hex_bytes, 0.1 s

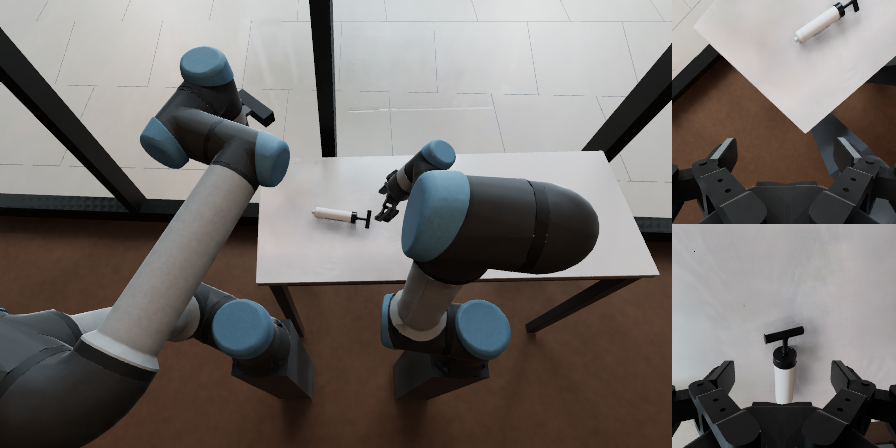R 109 970 582, -40 91 8, -18 0 -98, 85. L -219 704 519, -1 100 3, 74 3 -67, 85. Camera 1086, -2 88 47, 100 2 0

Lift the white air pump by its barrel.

7FB8017FD800800800000800800800800800800003
